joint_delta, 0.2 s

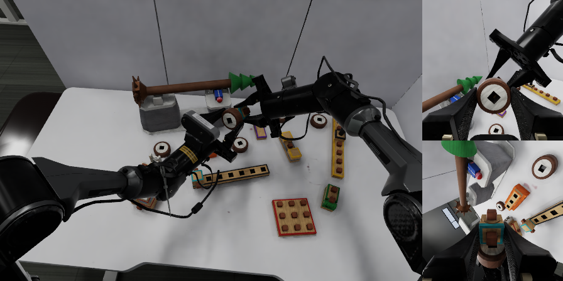R joints 18 116 -96 51 54 33, 446 -40 211, 26 74 -62, -54 -42 -72, 31. L joints -39 108 -51 -4 -53 9, 410 -11 218, 81 -59 -1, -59 -80 -10, 51. Camera 13 -10 697, 57 6 -82, 11 -99 0

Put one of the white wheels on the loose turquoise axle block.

R501500500498501500469 L501502497494502504459
